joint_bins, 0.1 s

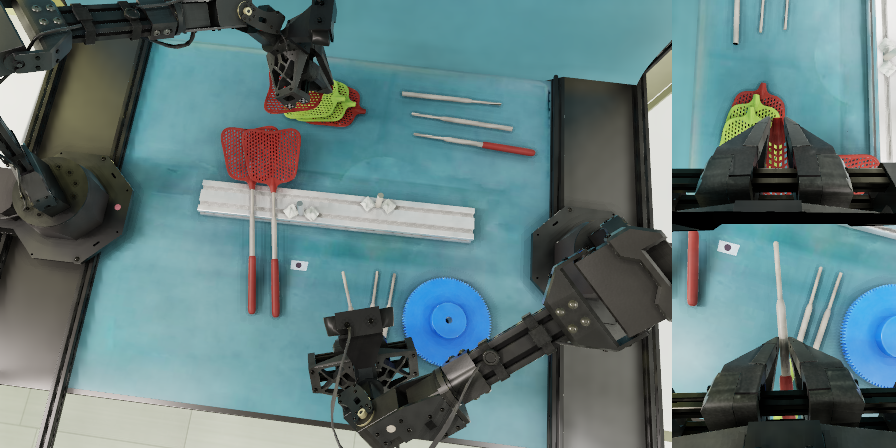R joints 39 30 -7 -31 85 120, -178 -64 95, 56 12 -82, 26 -96 3, 8. L joints 39 13 16 -44 37 68, 240 29 129, -1 -64 -77, -100 -1 3, 9. Camera -239 -27 897, 29 2 -96, 11 -99 1

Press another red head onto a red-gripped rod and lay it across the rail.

128 121 135 126 123 121 0 121 123 133 137 124 114 0
